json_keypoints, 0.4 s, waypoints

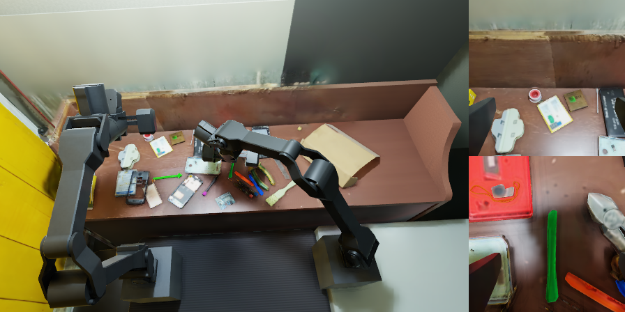R 342 28 51, 32 -9 -94, -23 -97 2, 86. L 352 314 295, 78 1 -62, 0 -100 -2, 86. Camera -138 41 854, 52 -2 -85, -7 -100 -2
{"right": {"points": [303.0, 39.8, 164.6, 353.4, 80.0, 50.3, 329.6, -23.2, 52.6]}, "left": {"points": [258.3, 312.4, 369.3, 352.4, 260.8, 293.9, 352.3, 366.8, 295.7]}}

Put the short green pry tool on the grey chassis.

{"right": {"points": [306.7, 42.9, 162.0, 350.3, 54.8, 48.4, 339.7, 8.8, 49.3]}}
